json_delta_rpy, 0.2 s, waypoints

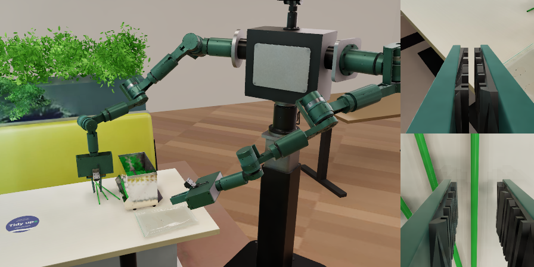R 524 -623 41, 0 0 -100, 81 -59 0, 22. L 626 -88 210, 30 -84 -45, -94 -34 0, 5. Base. Camera 1565 706 896, -76 -56 -34, -59 81 0

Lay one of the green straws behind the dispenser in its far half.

{"right": {"position": {"x": 0.3, "y": -1.5, "z": -4.3}, "rotation": {"roll": 0.1, "pitch": 0.2, "yaw": -0.1}, "grip": 0.29}, "left": {"position": {"x": -0.5, "y": -0.3, "z": -0.5}, "rotation": {"roll": -0.3, "pitch": -0.6, "yaw": -0.2}, "grip": 0.05}}
